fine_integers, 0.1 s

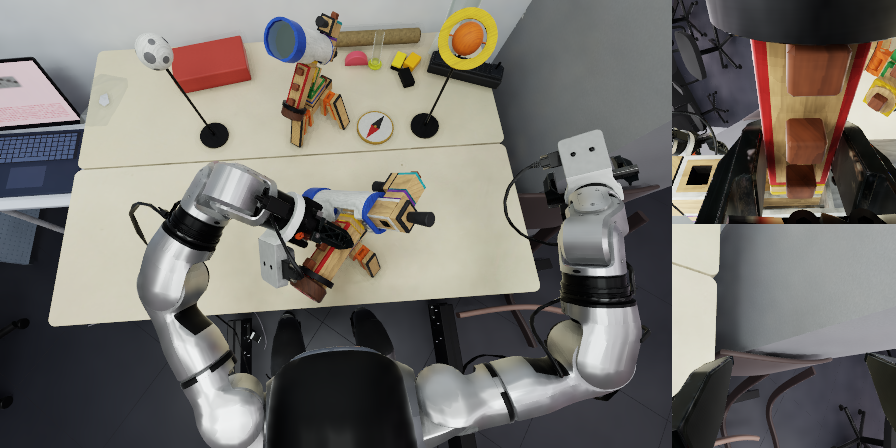R 340 -427 252, 69 -49 -53, -1 -75 66, 75. L 228 -10 281, -23 -70 -68, 36 59 -73, 31. Camera 138 0 703, 27 -1 -96, -5 -100 0
33996,-42651,25162,22644,3299,9198,7526,22811,-1004,28128,-6589,-27424,12295,3143

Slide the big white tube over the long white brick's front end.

34086,-41232,24557,23688,3363,10138,7538,23671,-959,26580,-7221,-28447,10716,1910
